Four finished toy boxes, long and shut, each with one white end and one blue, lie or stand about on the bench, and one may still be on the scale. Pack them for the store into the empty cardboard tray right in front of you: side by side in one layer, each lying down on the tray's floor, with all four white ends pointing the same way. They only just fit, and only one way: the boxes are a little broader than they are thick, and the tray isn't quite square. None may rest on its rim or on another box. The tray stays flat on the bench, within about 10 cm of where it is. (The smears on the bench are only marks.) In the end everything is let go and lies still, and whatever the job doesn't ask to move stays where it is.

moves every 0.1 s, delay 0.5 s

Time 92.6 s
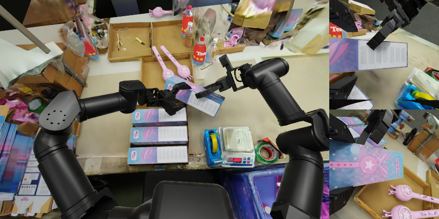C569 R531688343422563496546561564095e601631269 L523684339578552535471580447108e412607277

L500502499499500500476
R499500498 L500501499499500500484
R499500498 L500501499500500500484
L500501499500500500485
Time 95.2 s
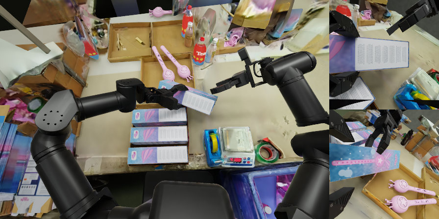C569 R549677343422563500549561562107e610625265 L514687340568566531472563427080e410605276

R529507494500503500500 L469499514486490504490
R529507494500503500500 L469498514486490504490
R530507494499504499500 L468499514486489504490
R529507495499504499500 L468499514486489504490
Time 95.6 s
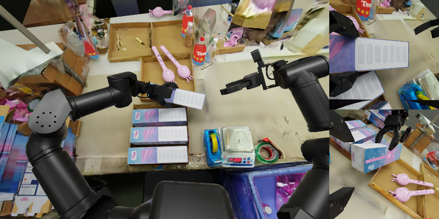C569 R561678341422563503552561560107e615625260 L500690343557578524478543412080e409603275

R530507495500503500500e507506490 L471506503486490504490
R530508494500503500500e507507490 L475512494486490504490
R529506495500504501500 L486515482490494503490
R530506496499504500500 L494514478494497502490
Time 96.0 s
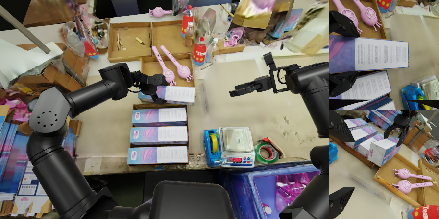C569 R572680339422563507555561557107e620625255 L487690348549586513490521403080e411603276

R530506496499504499500 L499508473497499500490
R529506495500504500500 L500504474
R518504496 L500500483
R517506496499502499500 L501500483
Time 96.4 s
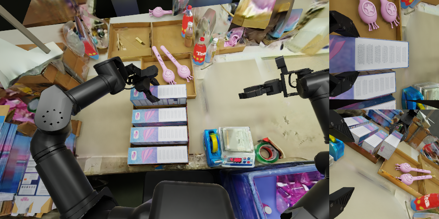C569 R584682337423562510557561555107e623626251 L478694346543590504502503400080e411602276

R517504497500502500500 L500500482
R519504497 L500500481
R512503497 L500500488
R509504498499502499500 L501500489
